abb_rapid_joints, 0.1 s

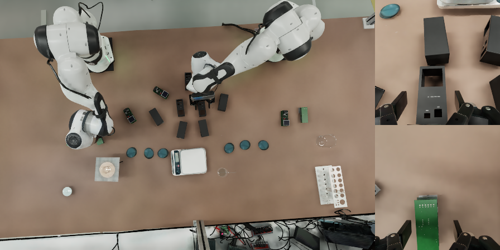R joints 50 22 -48 -139 26 144 145, 451 -530 46, -12 -2 -99, -30 95 2, 68. L joints -37 31 -29 -128 86 134 -138, 327 71 34, 59 3 -81, 5 -100 -1, 74. Camera 584 -39 1525, -11 1 -99, 7 100 0
T_ROB_R: MoveAbsJ [49.7,22.0,-47.6,-139.0,25.5,143.5,144.8], vmax, fine, tool0;
T_ROB_R: g_MoveTo 68.3;
T_ROB_L: MoveAbsJ [-36.7,31.0,-28.5,-128.2,86.5,134.3,-137.6], vmax, fine, tool0;
T_ROB_L: g_MoveTo 73.6;

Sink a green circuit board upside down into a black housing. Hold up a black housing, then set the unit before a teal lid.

T_ROB_R: MoveAbsJ [48.1,23.9,-46.2,-138.2,26.6,144.8,142.9], vmax, fine, tool0;
T_ROB_R: g_MoveTo 68.1;
T_ROB_L: MoveAbsJ [-36.8,32.1,-28.2,-127.4,87.0,134.8,-138.1], vmax, fine, tool0;
T_ROB_L: g_MoveTo 74.3;
